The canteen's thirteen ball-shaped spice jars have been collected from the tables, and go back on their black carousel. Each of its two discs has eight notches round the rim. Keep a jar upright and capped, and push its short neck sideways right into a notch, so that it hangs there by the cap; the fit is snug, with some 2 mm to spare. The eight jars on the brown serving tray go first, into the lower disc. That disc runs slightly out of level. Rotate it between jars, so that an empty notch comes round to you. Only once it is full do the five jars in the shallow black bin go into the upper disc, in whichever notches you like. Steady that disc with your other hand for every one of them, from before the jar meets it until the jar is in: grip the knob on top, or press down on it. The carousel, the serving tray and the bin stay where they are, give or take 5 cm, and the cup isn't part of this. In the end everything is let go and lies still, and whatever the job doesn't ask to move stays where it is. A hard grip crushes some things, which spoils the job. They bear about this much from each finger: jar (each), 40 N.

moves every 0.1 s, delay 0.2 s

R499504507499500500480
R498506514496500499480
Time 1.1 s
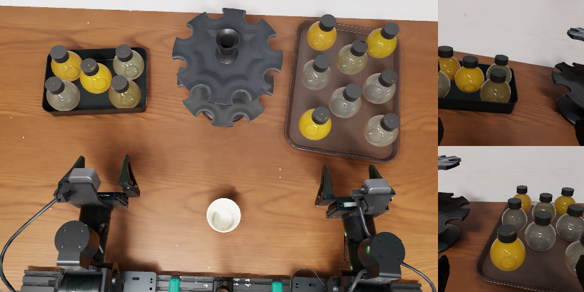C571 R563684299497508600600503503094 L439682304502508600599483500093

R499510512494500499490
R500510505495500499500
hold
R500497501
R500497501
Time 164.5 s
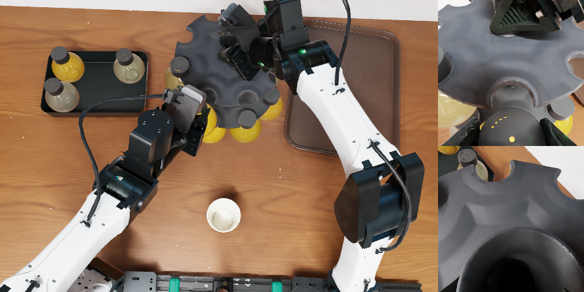C571 R501674361440564547560497580039 L486673329544541580588501452042

L502490501502499498500
L502491501502499498500
L502491501502499498500
L502492500
L501494500
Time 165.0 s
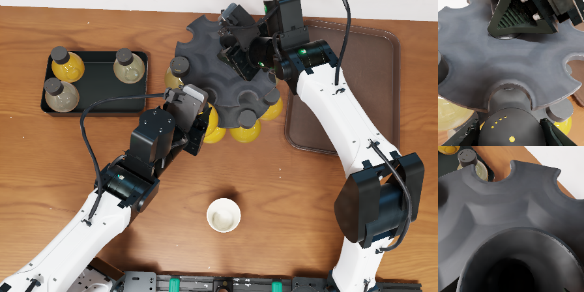C571 R501674361440564547560497580039 L487673329544540580587501451042

L500496500
L499497500
L500497500
L500497499
L500497499
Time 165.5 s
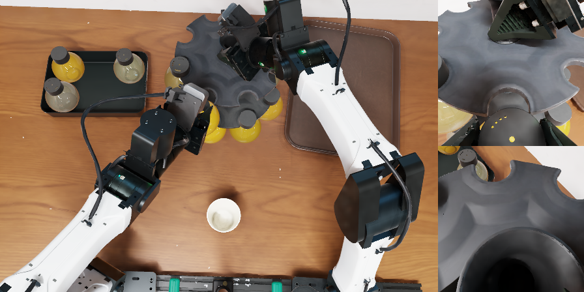C571 R501674361440564547560497580039 L488672330544539581588500452042

L500498500
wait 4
L500499503
L501499506
L502499509
L504504510
L505504511498501501500
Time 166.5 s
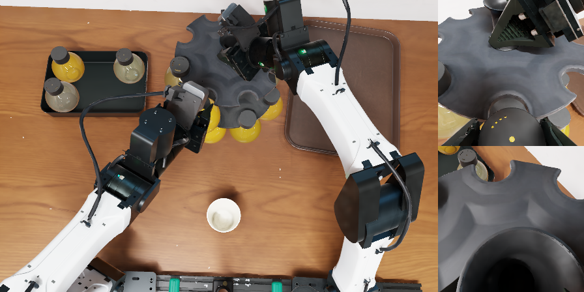C571 R501674361440564547560497580039 L488670330544538581588500452042

L505503511
L505501511
L505500511499501500500
L504499510
L505499509
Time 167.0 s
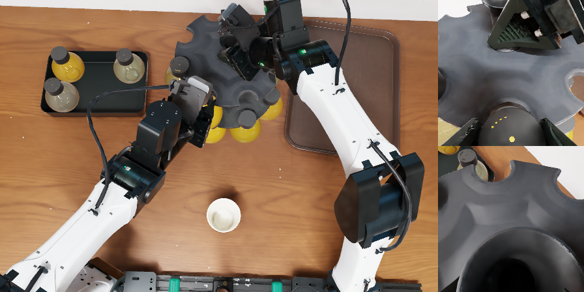C571 R501674361440564547560497580039 L489672333543540581588500453042

L505499510499501500500
L505499509
L504498506
L502498504
L502498503
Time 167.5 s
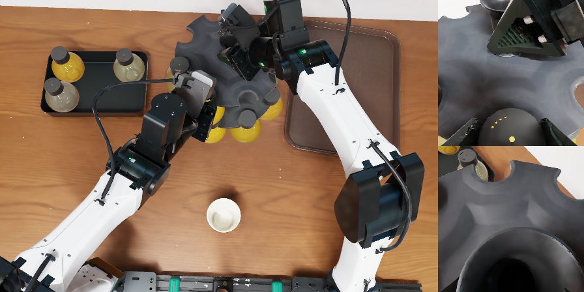C571 R501674361440564547560497580039 L491672336543541581588500453042

L502498503
L502498503
L502498503
L501498502
L501498501
hold
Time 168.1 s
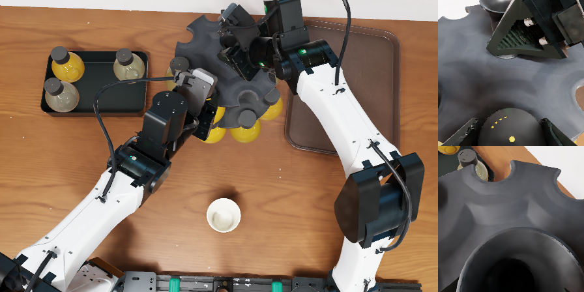C571 R501674361440564547560497580039 L491672337543541580588500453042

hold
hold
hold
R500498500 L501499500501501500518
R500495500 L501498500501501500518
R499494500 L499502499500500500511
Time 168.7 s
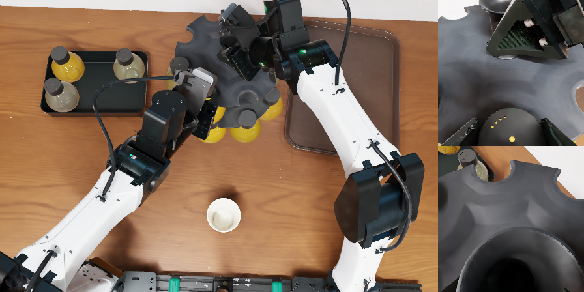C571 R501674361440564547560497580039 L491672337544541580588500452045

R499493501 L496511497497499502500
R499493501 L496513497497499502500
R499493501 L496512497497499502500
R499493501 L496512497497499502500
R499493502 L496512497498499502500
R499493502 L497509498
R498493503 L498505499
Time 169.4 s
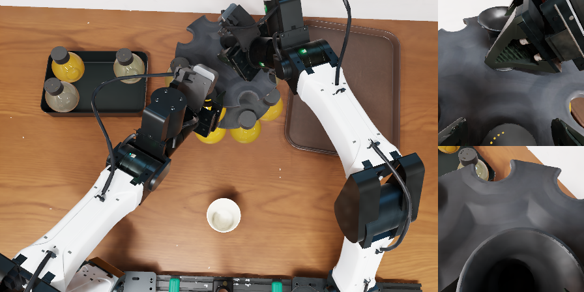C571 R502674361440565547559497580039 L492670337545539580587499451058

R498493503
R498493503
R498494502
R499495502
R499495502
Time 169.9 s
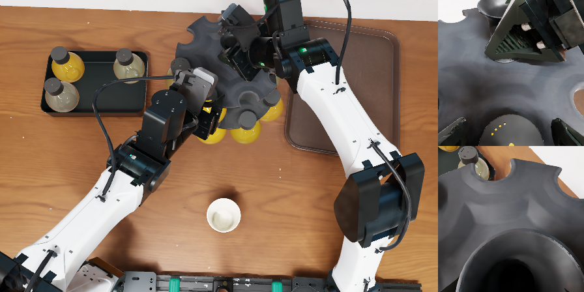C571 R502674361440566546559497580039 L492672337545541580587499451058

R499495502
R499495502
R499495502
R499495502
R499495502
R499495502
R499496501
R499496501
R499496501
R500496501
R500496501
R499496500
R499496500
R499496500
R500497500
R500495500500500500535
R500494500500500500535
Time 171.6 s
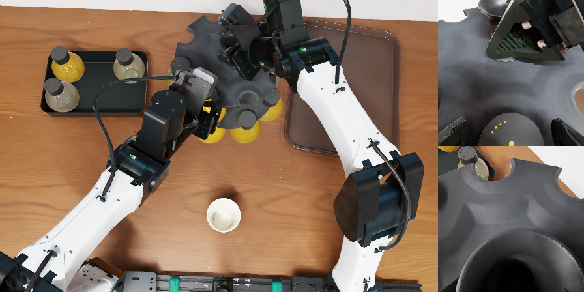C571 R502674361441566546560497580039 L492672337544541580587500452058

R501499498499499499518 L494499503500504500500
R502510494496499498500 L488500506500508500500
R502512492496499497500 L482499511501514499500
R503513492495499497500 L482499513501520499500
R503513492495499497500 L487499515501523499500
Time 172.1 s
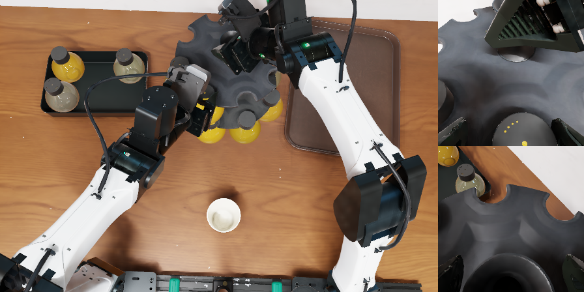C571 R501668363439562550561495579073 L487672339545540580587500451059

R503513492495499497500 L494497517502525499500
R503515492495499497500 L500493516503525498500
R503517492495498496500 L501492515503524498500
R503517491495498496500 L503493514502522498500
R503517492495498496500 L503493514502520498500
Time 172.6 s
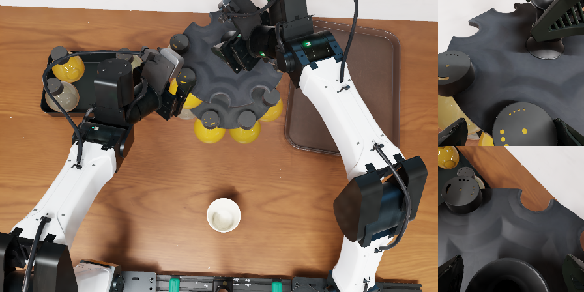C571 R501666363439561551561495579073 L478672348560540570576500435059

R503518492495498496500 L503493513502517497500
R502515494497498497500 L503494512503515497500
R501514495497499498500 L503494511502513497500
R501513496497499498500 L503495509501511498500
R502511496498499498500 L503495508501509498500
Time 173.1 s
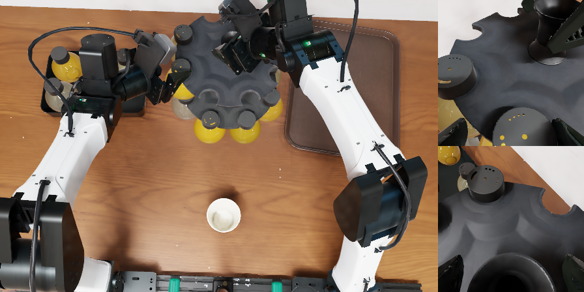C571 R501667362440563549561496579073 L476672354572538559563500423059

R501508498 L502496506501508498500
R500506498 L503497502501503498500
L503497499500499498500
L501498497499497498500
L499500493497496498500
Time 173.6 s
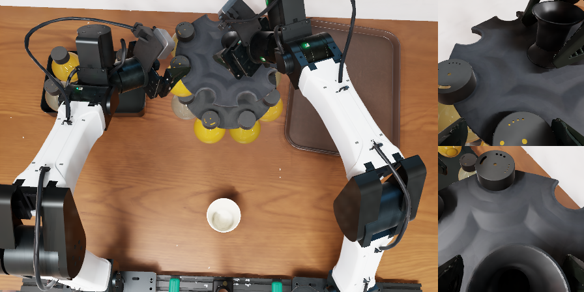C571 R502670361440565547560497580073 L476671356575537555558501419059

L493493489498495498500
L488488486499494498500
L479485481499491499500
L469485479498487499500
L471489482497488499500
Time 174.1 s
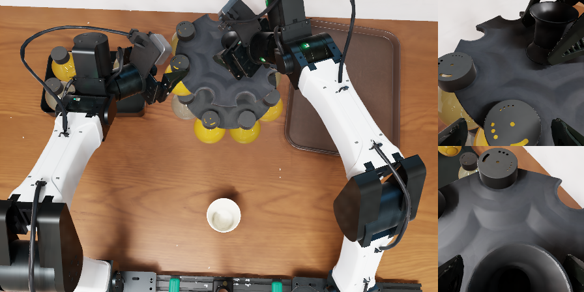C571 R502671361440565547560497580073 L475670353573536558562502421059

L469502493496486499500
L466516503495484498500
L470521506494485498500
L473524511495486498500
L475527516496486498500
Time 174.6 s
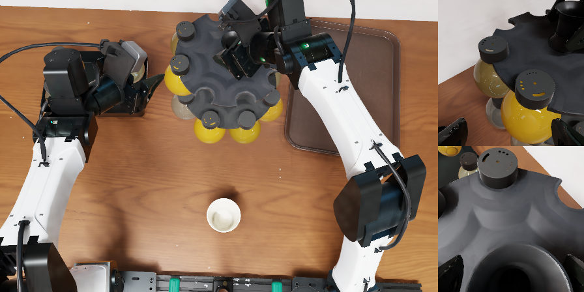C571 R502671361440565547560497580073 L461668348560537571575503434059

L473534519495486498500
L472543520492485497500
L472544520492485497500
L473542520493485497500
L473542520493485497500
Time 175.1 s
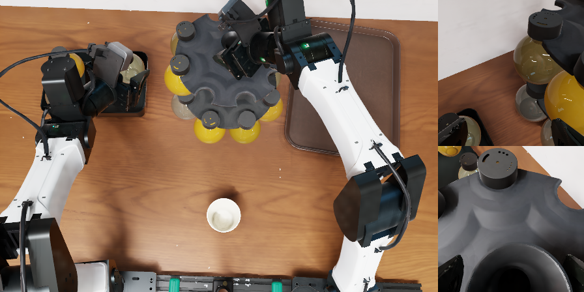C571 R502671361440565547560497580073 L452676354547536580585504448059

L473542520493485497500
L474540518493486497500
L480532512494489497500
L483527510495490497500
L485524510496491497500
